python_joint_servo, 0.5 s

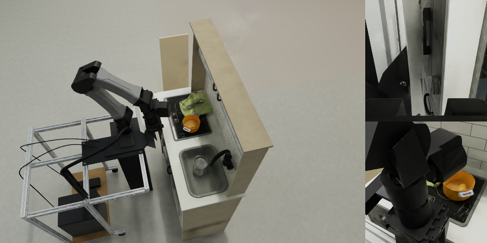R joints -19 61 27 -49 -2 -109, 150 -90 18, 12 -1 -99, 99 0 12, 15. Camera 103 -773 1135, 14 55 -82, 97 -23 0
arm.servo_j([-0.337, 1.067, 0.465, -0.851, -0.039, -1.906])
arm.gripper.move(0.015)

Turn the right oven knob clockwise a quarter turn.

arm.servo_j([-0.336, 1.133, 0.441, -0.770, -0.046, -1.903])
arm.gripper.move(0.000)
